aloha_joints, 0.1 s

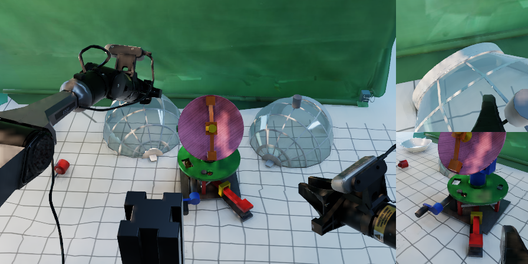R joints -17 72 -18 -75 -60 40, 285 -194 175, 72 65 -26, 67 -74 0, 17. L joints -14 129 -110 7 24 -9, 617 154 123, 76 -14 -64, -18 -98 0, 41. Camera -228 -36 718, 76 5 -64, 6 -100 0
[-0.252, 2.260, -1.915, 0.116, 0.417, -0.153, 0.41, -0.305, 1.253, -0.313, -1.315, -1.053, 0.704, 0.17]

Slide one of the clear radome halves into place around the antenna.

[-0.250, 2.284, -1.948, 0.097, 0.439, -0.133, 0.42, -0.305, 1.253, -0.313, -1.315, -1.053, 0.704, 0.17]
